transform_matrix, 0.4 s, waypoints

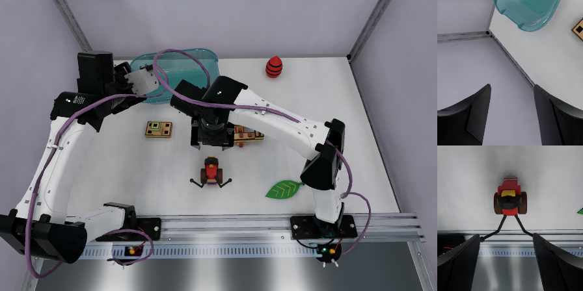R 195 41 205, 30 6 -95, -3 -100 -8, 62. L 332 303 298, 79 -2 -61, -57 -38 -73, 53. Camera -165 17 872, 48 0 -88, -1 -100 -1
right matrix: 0.955 -0.029 0.297 0.195 -0.051 -0.997 0.064 0.041 0.294 -0.077 -0.953 0.205; gripper: 0.062
left matrix: 0.221 -0.568 0.793 0.332 -0.924 -0.383 -0.016 0.303 0.313 -0.729 -0.609 0.298; gripper: 0.053

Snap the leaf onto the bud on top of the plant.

right matrix: 0.955 -0.026 0.294 0.203 -0.062 -0.992 0.113 0.007 0.289 -0.126 -0.949 0.251; gripper: 0.064
left matrix: 0.291 -0.430 0.855 0.352 -0.773 -0.632 -0.054 0.282 0.563 -0.645 -0.516 0.238; gripper: 0.052
